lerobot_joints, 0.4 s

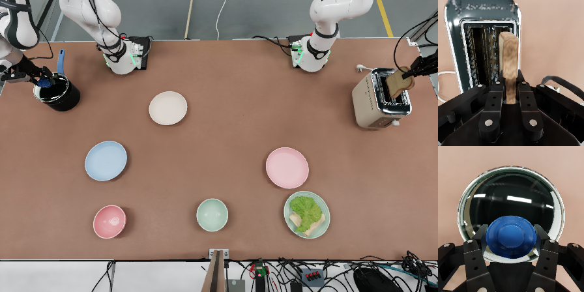R joints -17 -21 -41 -159 -22 139 -47, 213 -824 150, -2 1 -100, 16 -99 -2, 64. L joints 12 -17 35 -135 -5 106 49, 294 787 279, 0 -36 -93, -6 -93 36, 15. Camera 863 22 1042, -34 -1 -94, 0 100 -1
{"right_j1.pos": -16.8, "right_j2.pos": -21.5, "right_j3.pos": -40.7, "right_j4.pos": -159.2, "right_j5.pos": -21.9, "right_j6.pos": 139.0, "right_j7.pos": -47.3, "right_grip.pos": 73, "left_j1.pos": 11.5, "left_j2.pos": -17.4, "left_j3.pos": 35.0, "left_j4.pos": -134.9, "left_j5.pos": -4.8, "left_j6.pos": 105.8, "left_j7.pos": 49.3, "left_grip.pos": 17}

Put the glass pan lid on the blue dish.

{"right_j1.pos": -18.9, "right_j2.pos": -27.1, "right_j3.pos": -38.5, "right_j4.pos": -158.6, "right_j5.pos": -23.5, "right_j6.pos": 133.9, "right_j7.pos": -46.2, "right_grip.pos": 27, "left_j1.pos": 12.0, "left_j2.pos": -20.0, "left_j3.pos": 33.5, "left_j4.pos": -133.2, "left_j5.pos": -2.7, "left_j6.pos": 101.8, "left_j7.pos": 46.2, "left_grip.pos": 16}
